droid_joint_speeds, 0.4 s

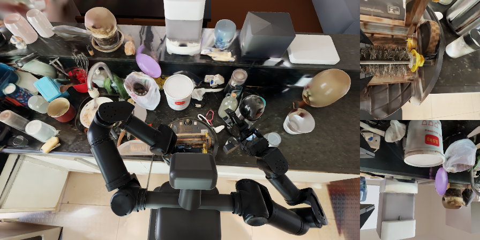R joints 29 -56 -20 -150 30 6 25, 402 -183 320, 81 56 -14, 11 9 99, 65. L joints 69 152 55 -141 96 31 33, 262 -18 107, 26 -49 -83, -96 -6 -27, 33. Camera -9 36 1147, 41 1 -91, 4 -100 1

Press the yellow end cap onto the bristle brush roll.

[-0.01, 0.01, 0.00, 0.00, 0.00, -0.01, 0.00, 0.38, 0.03, 0.01, -0.02, 0.01, -0.03, -0.01, 0.01, 1.00]
